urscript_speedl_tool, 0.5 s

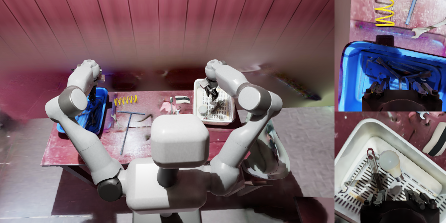R 283 1047 725, 14 98 11, -54 -2 84, 42. L -446 1047 690, -19 98 -2, 20 1 -98, 36. Camera 1158, 1 86 51, 100 -1 0

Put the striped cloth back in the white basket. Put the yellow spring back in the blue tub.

speedl(in_tool([0.164, 0.209, -0.016, 0.10, 0.28, 0.86]), a=5) # right
rq_move(41) # right
speedl(in_tool([0.276, -0.059, -0.024, 0.10, 0.29, -0.07]), a=5) # left
rq_move(55) # left
